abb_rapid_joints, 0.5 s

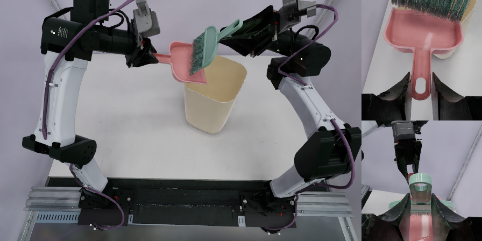R joints 9 93 86 75 -69 51, 319 -90 500, 0 94 33, 97 -9 24, 24. L joints -18 101 139 -77 43 47, 326 98 423, 34 -82 -46, -93 -22 -29, 27. Camera -122 13 835, 50 2 -87, 2 -100 -1
T_ROB_R: MoveAbsJ [8.7,93.3,86.0,74.5,-68.9,51.2], vmax, fine, tool0;
T_ROB_R: g_MoveTo 23.6;
T_ROB_L: MoveAbsJ [-17.6,100.7,139.3,-77.2,43.5,47.0], vmax, fine, tool0;
T_ROB_L: g_MoveTo 26.6;

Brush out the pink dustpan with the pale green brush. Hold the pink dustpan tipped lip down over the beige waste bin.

T_ROB_R: MoveAbsJ [8.6,93.6,86.2,74.1,-69.1,51.7], vmax, fine, tool0;
T_ROB_R: g_MoveTo 0.0;
T_ROB_L: g_MoveTo 0.0;
